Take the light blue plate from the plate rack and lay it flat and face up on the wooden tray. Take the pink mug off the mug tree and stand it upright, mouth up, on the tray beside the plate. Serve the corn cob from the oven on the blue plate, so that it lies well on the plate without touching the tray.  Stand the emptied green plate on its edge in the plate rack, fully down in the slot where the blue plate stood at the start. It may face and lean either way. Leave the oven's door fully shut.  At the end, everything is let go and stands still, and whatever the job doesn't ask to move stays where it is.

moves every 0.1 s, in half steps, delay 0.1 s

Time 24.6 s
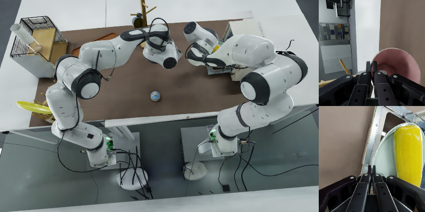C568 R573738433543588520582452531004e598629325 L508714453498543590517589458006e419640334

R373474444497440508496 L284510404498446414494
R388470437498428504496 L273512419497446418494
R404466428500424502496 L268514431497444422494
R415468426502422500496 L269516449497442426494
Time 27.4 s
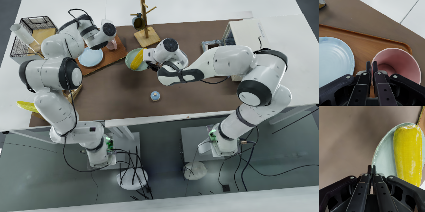C568 R482732409464589528434455560004e591630328 L401738471461576552574492566006e399638336

R498504502 L501498492
R500504502
hold
L502502504
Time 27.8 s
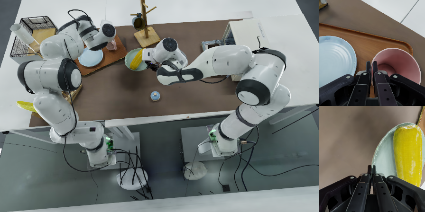C568 R481733410464589527434455560004e590631328 L401737470461576552574492566006e399637335

L502502504
L502502504
L502502504
L500502504
L500502504
L500502504
L502502504
L502502504
L502514502
L504526502
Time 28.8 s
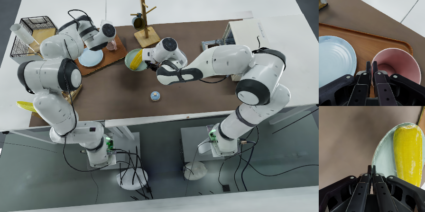C568 R481733410464590527434456560004e590631328 L401737470461576553575492566006e399637335

L504534500
L504538500
L502530500
L500520502
